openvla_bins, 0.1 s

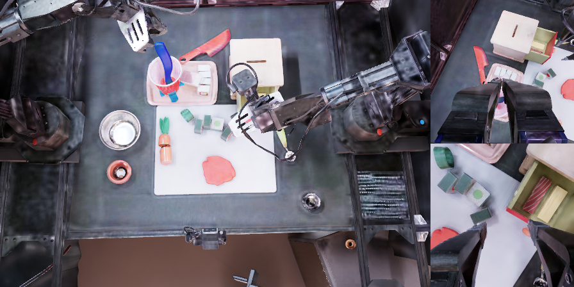R 80 -78 973, -26 -13 96, 83 -53 16, 46. L -118 -255 806, 57 -3 82, 36 91 -22, 0. Camera 1070, 1 -24 -97

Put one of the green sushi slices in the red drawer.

126 134 136 135 128 117 210 128 128 128 128 128 128 0
